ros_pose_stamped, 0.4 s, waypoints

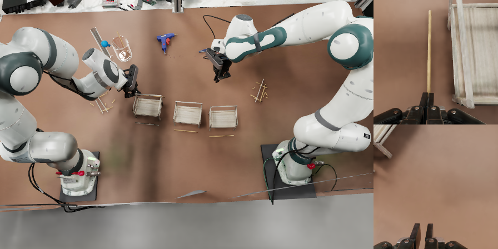R 408 -182 83, -26 23 -94, 89 43 -15, 11. L 363 244 45, -7 -41 -91, -98 17 0, 3. Camera -224 12 1145, 34 -2 -94, -5 -100 0
right_pose: {position: {x: 0.4075, y: -0.1815, z: 0.0829}, orientation: {x: -0.534, y: -0.826, z: -0.024, w: 0.176}}
right_gripper: {position: 0.0111}
left_pose: {position: {x: 0.3629, y: 0.2444, z: 0.0448}, orientation: {x: 0.628, y: -0.748, z: 0.138, w: 0.166}}
left_gripper: {position: 0.0032}

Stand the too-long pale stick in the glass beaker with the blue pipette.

right_pose: {position: {x: 0.4273, y: -0.3316, z: 0.0664}, orientation: {x: -0.378, y: -0.920, z: -0.003, w: 0.106}}
left_pose: {position: {x: 0.3663, y: 0.2458, z: 0.0773}, orientation: {x: 0.626, y: -0.751, z: 0.132, w: 0.161}}
left_gripper: {position: 0.0000}
